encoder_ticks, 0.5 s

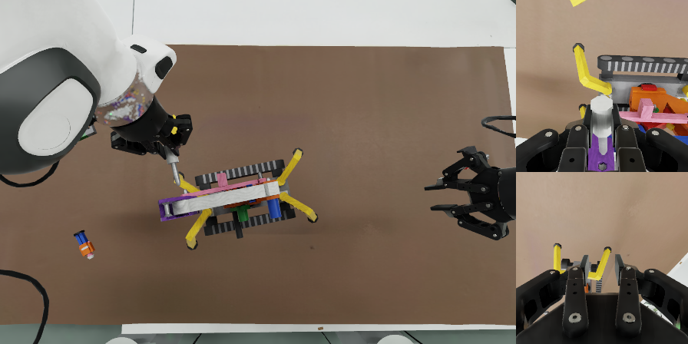R joints -3 -15 1 -123 21 105 69, 470 -330 262, -3 33 -94, -97 -24 -6, 35. L joints -10 19 -19 -79 -1 88 -38, 560 167 253, -22 -5 -97, 23 -97 0, 20. Camera 462 0 748, 11 0 -99, 0 -100 0
2015,1879,2058,651,2288,3240,2831,35,1936,2259,1831,1144,2033,3053,1616,20

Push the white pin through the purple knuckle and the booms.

2015,1879,2058,651,2288,3240,2831,35,1939,2258,1821,1141,2024,3037,1646,0
